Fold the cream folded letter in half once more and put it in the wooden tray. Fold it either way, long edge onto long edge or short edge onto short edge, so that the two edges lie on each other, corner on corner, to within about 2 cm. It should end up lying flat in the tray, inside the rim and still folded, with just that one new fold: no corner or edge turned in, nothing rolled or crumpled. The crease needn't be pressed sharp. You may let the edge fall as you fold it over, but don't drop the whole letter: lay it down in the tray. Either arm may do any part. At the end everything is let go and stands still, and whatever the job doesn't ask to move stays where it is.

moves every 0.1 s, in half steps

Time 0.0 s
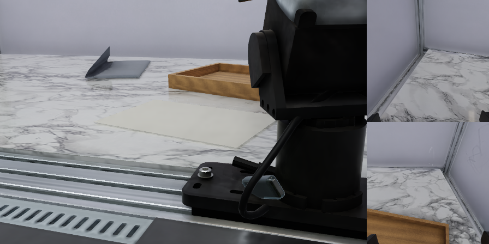C517 R543498412554524581584484448094 L354510475500514599600499500094

R476510493488502509494
R451520486475502519494
R433524481467504526489
R429512477465508530493
R438518467461514530489
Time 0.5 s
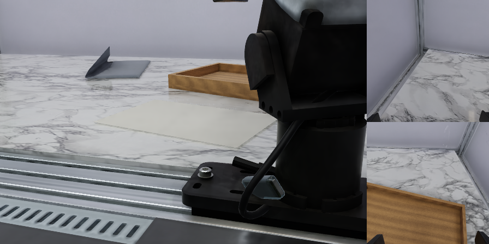C517 R532501412547540579588487454083 L354510475500514599600499500094

R440532461455518528493
R440544457451518528489
R440544455451516526493
R438538453453514528489
R432532455455512530493
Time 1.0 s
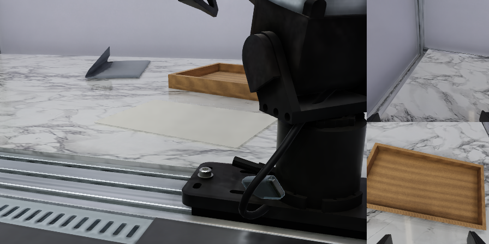C517 R517508407540569560588490453065 L354510475500514599600499500094

R428532457454512532489
R426530456454512532493
R424530456454510532489
R422528458454510532492
R420526458454508532489
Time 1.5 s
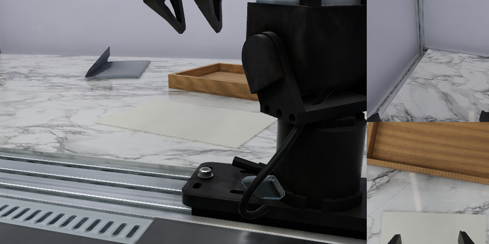C517 R503514402527589537587494451049 L354510475500514599600499500094

R420526460452508532493
R444516465465506522500
R446512467467506520493
R449508468471504521493
R445506473471504521495
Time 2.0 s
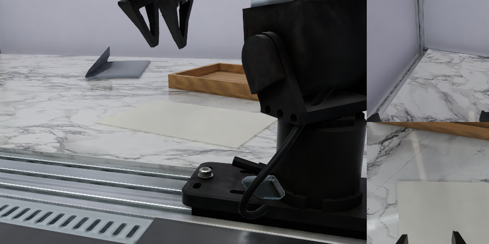C517 R492518398513598517586497449038 L354510475500514599600499500094

R459504478479502515500
R465502480481502511493
R469498482484502509493
R469498486484502509495
R473498487484502507500
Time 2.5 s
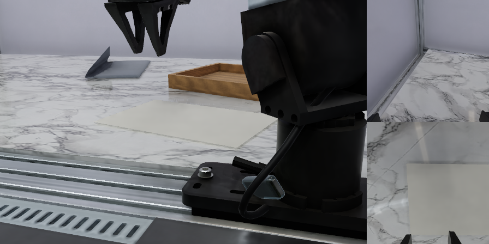C517 R486520396505600508586499448031 L354510475500514599600499500094

R475498485486502507500
R477498485486500507500
R477496487488500507500
R479496489488500505500
R482494491492500502500
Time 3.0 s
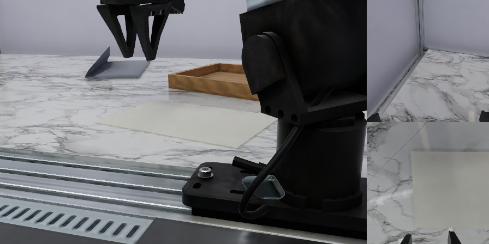C517 R483522395500600501585500448031 L354510475500514599600499500094

R488492491494500500500
R492492492
R494492494
R496490494
R496490494
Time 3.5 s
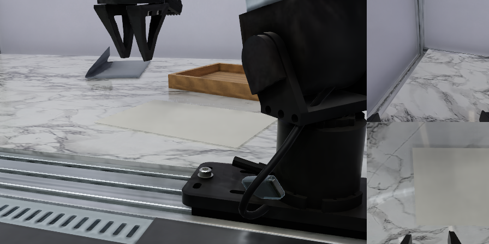C517 R482521394500600500585500448031 L354510475500514599600499500094

R496492496
R498496496
hold
hold
hold
